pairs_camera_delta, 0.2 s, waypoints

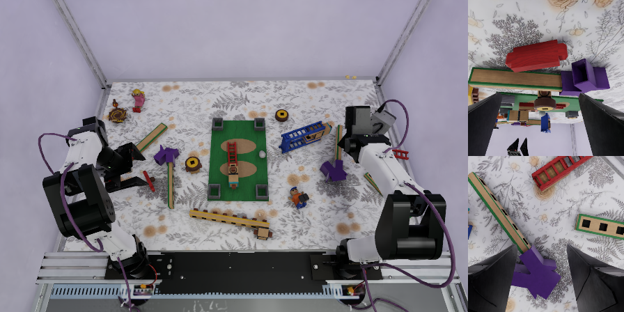R 398 -20 961, 53 -9 84, 69 62 -37, 56. L -301 51 979, 25 43 87, -24 -84 49, 90. Camera 944, -1 -51 -86

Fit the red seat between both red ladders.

R: position x=+20 y=-12 z=+19 rotation rx=+1.7 ry=+8.1 rz=+13.7 grip=+7 | L: position x=+2 y=-3 z=-17 rotation rx=-0.8 ry=+8.3 rz=+13.0 grip=-12
